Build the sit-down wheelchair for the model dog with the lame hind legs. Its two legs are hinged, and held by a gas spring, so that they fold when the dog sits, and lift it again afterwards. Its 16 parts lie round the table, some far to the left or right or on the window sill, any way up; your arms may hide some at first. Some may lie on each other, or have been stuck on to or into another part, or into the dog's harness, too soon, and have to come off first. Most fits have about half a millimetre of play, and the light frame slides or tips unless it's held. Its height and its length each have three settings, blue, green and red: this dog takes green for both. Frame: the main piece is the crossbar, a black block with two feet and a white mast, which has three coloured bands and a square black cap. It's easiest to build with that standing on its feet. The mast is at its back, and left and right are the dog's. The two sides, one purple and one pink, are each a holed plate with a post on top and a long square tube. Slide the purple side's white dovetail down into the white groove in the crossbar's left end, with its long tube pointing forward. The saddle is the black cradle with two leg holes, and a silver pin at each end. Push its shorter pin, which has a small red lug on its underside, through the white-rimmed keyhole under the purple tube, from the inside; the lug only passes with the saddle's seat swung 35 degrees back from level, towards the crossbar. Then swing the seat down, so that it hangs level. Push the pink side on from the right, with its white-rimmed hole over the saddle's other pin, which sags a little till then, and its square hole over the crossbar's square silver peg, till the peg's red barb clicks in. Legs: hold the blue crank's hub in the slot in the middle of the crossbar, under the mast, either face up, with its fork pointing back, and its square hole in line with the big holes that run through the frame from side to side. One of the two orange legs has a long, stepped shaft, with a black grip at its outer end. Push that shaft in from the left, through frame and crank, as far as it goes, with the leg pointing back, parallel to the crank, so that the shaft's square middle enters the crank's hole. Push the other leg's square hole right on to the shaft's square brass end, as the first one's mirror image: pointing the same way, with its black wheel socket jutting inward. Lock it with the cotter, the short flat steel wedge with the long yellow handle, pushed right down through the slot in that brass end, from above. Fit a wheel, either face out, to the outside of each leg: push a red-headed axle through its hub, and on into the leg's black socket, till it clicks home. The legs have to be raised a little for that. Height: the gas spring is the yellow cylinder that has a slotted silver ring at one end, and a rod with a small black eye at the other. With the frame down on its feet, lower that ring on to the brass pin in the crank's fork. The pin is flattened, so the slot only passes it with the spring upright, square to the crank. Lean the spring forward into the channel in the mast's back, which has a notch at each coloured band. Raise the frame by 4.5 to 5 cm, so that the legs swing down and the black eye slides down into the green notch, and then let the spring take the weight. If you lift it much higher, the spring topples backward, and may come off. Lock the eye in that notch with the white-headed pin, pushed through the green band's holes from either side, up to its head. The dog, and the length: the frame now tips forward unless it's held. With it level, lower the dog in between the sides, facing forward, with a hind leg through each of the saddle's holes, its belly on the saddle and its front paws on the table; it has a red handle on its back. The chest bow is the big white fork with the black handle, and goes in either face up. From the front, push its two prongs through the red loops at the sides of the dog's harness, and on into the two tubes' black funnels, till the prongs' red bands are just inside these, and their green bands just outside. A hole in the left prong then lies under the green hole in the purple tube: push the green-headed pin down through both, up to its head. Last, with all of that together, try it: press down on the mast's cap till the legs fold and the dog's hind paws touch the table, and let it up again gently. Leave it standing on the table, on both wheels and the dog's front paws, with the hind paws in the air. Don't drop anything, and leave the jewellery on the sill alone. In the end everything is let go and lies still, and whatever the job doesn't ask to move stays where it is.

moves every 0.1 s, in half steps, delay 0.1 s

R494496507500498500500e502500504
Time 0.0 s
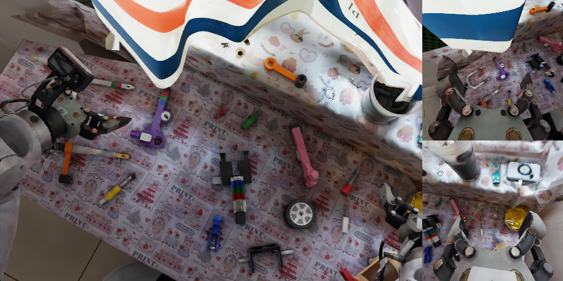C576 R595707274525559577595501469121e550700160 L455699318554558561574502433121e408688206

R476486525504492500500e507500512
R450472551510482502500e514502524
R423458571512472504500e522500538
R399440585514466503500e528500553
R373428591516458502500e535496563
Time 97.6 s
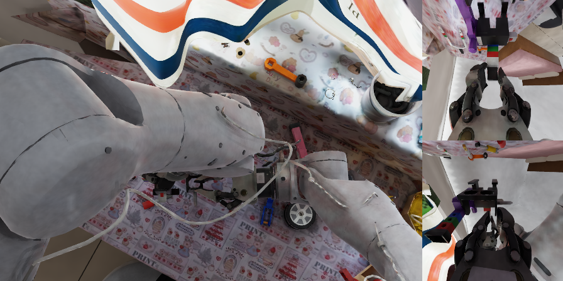C576 R492721277401513497503500400014e575656228 L473702283449586499501500400022e471578267

R524500495
R550498495
R558502498504500494500 Le491502510
R551504498507500491500 Le489502511
R531502496515498483500
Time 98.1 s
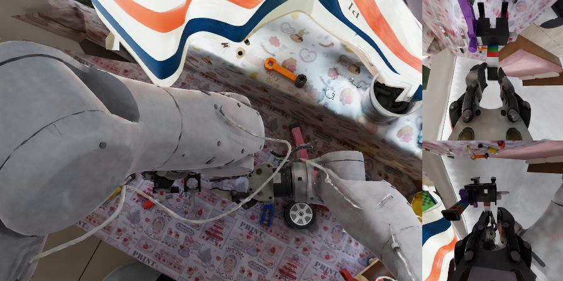C576 R502720278401515498503503400015e579653227 L473701283449586500501501400022e470578267

R517506495523498477500
R510502494527498476500
R508502492527498476500
R508502492527498476500
R508502492528498473500
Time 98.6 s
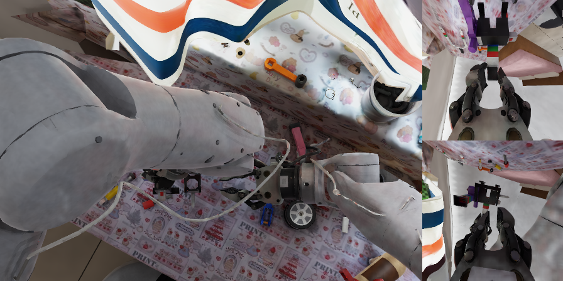C576 R505721278407535504505527404015e586642225 L473701283449586500501500400022e470578268

R508504492528498473500
R508502492527496476500
R510504492527494476500 L509504501497490499490
R512504493527492476500 L516508502496478495490
R512504493524492475500 L520512507497474493490e484518530
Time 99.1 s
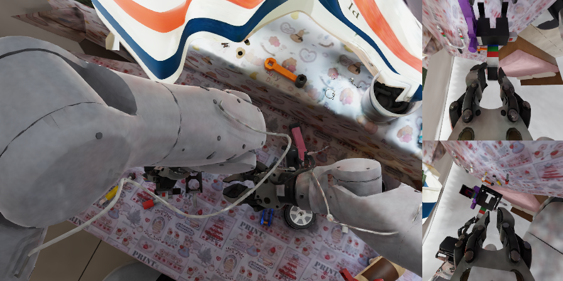C576 R508722279416553514516549414015e591632223 L475702283451587495508499400022e469580270

R513506495524492475500 L516512508498474494490
R513504495525488477500 L519512503496474495490
R515506494525486477500 L518510506496474495490
R516506496524484475500 L518512506498472494490
R515506494522484476500 L518512506498472494490
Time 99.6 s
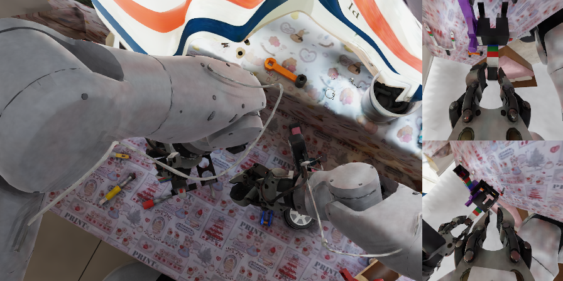C576 R512722279428566521536562430015e591623223 L480705284458589481532495405022e466584276

R516506496522482476500 L518512506496474495490
R517508495522480474500 L518510508498474494490
R520506496522480474500 L518510506498474494490
R520506496522480476500 L518512506496474495490e478520524
R520508496522478474500 L518512508496474495490e476522525
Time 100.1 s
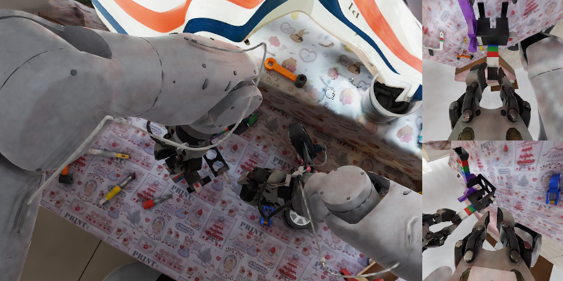C576 R516723280438575525557565449015e588616224 L484707285467590471551491414022e464587280

R520508496522478474500 L521512504497474493490
R521506498522478474500 L520510502498474496490
R520508496520478475500 L517508504498476501490
R521506498521478476500 L512506504498478505490
R523506497522480476500 L510506504498478512490
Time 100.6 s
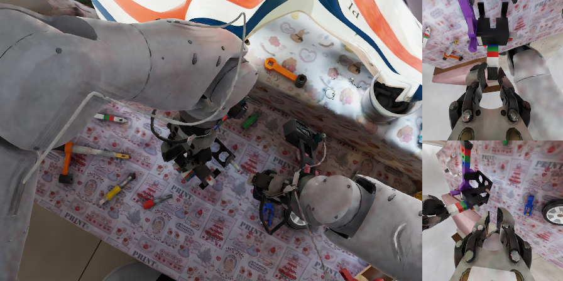C576 R522723281452581532580556478015e584608225 L489710286476589462570489430022e461593284

R529506497522480476500 L509506505499480513490
R531508496521478478500 L510508502501480513490
R537508500524478479506 L512510504503478512490
R540508498525478481506 L518512506502478510490
R545506499524476484510 L520516507502476506490e498524512
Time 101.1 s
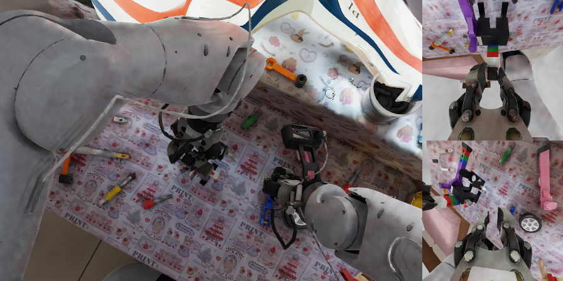C576 R529724283460581542590543503018e581604225 L491711287474587457583497444022e464597285

R549508499524476484507 L523518508503474503490e493522514
R555508501526478485510 L531516507502474499490
R556508499525478487506 L534514508502474499490
R553510498524478490509 L537512511500474500490
R550512501525476492507 L538512513500476500490
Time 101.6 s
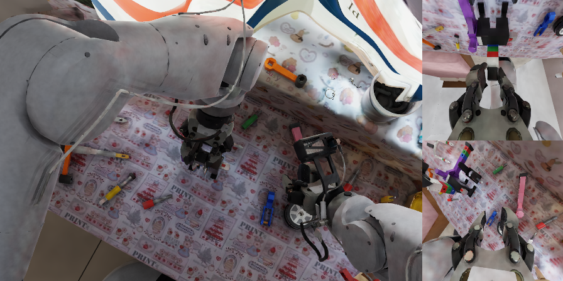C576 R542724284458574553590526535034e583605223 L499715289483587453595501467022e464603287

R544516497524476495505 L534516510500480500490
R542518498523476497500 L528518506500484500490
R537520495522474502500 L519520503500490500490
R535520496523474503500 L514520503500494500490
R530524494521472504500 L507522501
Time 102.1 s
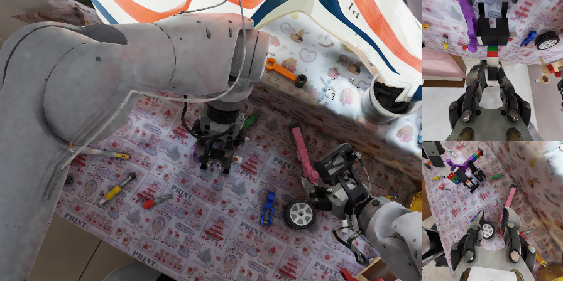C576 R551725285445560557578514560038e588612222 L504720290489586451598501480022e465609289

R527524493519472505500 L504524500e496522506
R517520495510484502500 L504516498e494514507
R515520494508486503500 L504506498
R510514494513480505500
R517518493512482504500
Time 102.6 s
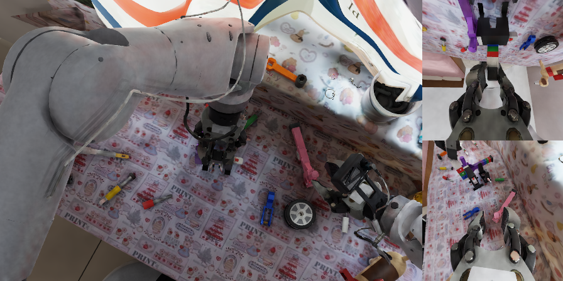C576 R555728285431549553564508576038e591622222 L505722290489586451598501480022e465612289

R510516494506490500500
R507514495504492500500
R506512493508488503500
R508514494510486502500
R508516492508486503500
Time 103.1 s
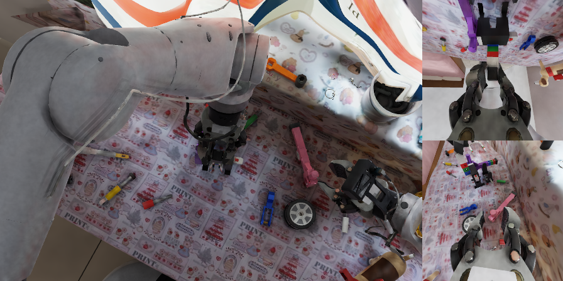C576 R558729285425544549556502583038e592630222 L505722290489586451598501480022e465612289

R506512493505488502500
R502512495
R498508494
R495506493
R495506493
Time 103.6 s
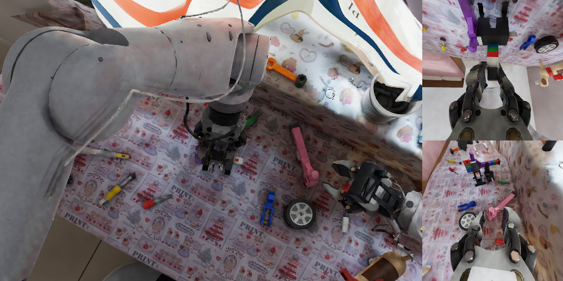C576 R559730285422542547552501585038e592634222 L505722290489586451598501480022e465612289

R495506493
R495504493
R495504493
R495504493
R495504493
R495504493
R496504495
R498504496
R499504498
hold
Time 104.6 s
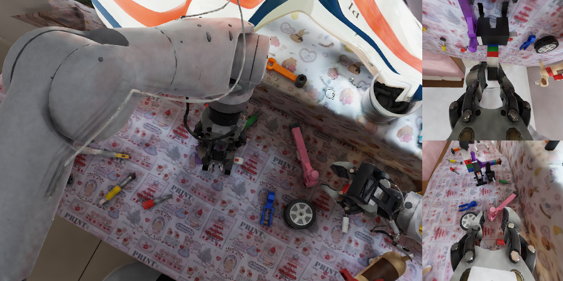C576 R559731285422542546552501586038e592634222 L505722290489586451598501480022e465612289

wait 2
R500506500
R497510499
R497514499
R498512501
R496512502
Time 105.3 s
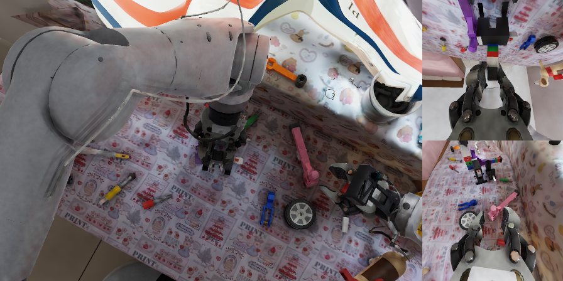C576 R558733284422542546551501586038e591636222 L505722290489586451598501480022e465612289

R494512502
R494512502
R497510503
R495508504502502499500
R493508505
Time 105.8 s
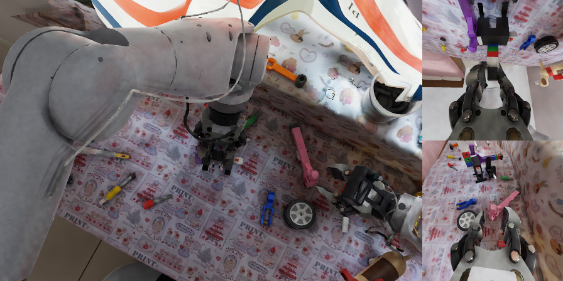C576 R558736285422542547552500585038e591639223 L505722290489586451598501480022e465612289

R491508504
R489508505
R490506506
R492504506
R492504508
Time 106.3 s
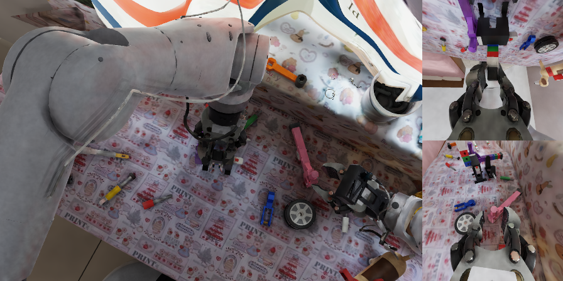C576 R555738286422542547552501585038e590640223 L505722290489586451598501480022e465612289

R490506508
R490504506
R493502503500500500462
R499500503500500500462
R499500503500500500475
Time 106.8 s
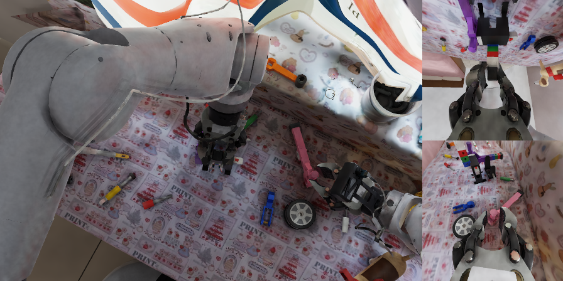C576 R554739287422542547552500585020e589641224 L505722290489586451598501480022e465612289

R501500502500500500486
R500500500500500500486
R500500500500500500486
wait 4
R494476502500504500490
R489454505
R466458516503516501490
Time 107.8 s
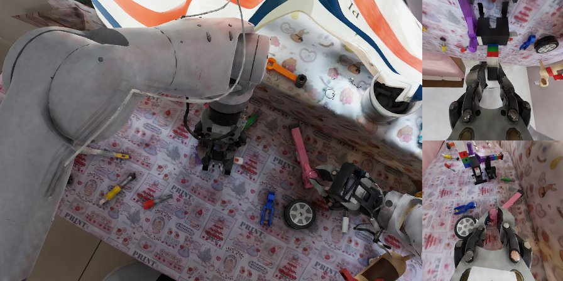C576 R552735286423543547553501585015e589638224 L505722290489586451598501480022e465612289

R443476526503526501490
R442488511500518504490
R443490515502518504490
R441496520501524502490
R440496512500518504490
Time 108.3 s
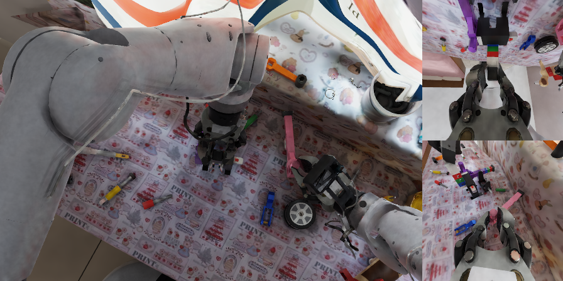C576 R540733292435542564570500571015e588632225 L505722290489586451598501480022e465612289

R449498508500516504490
R457506505501516502490
R457506500499510503490
R471506499498506501490
R478504500500506500490
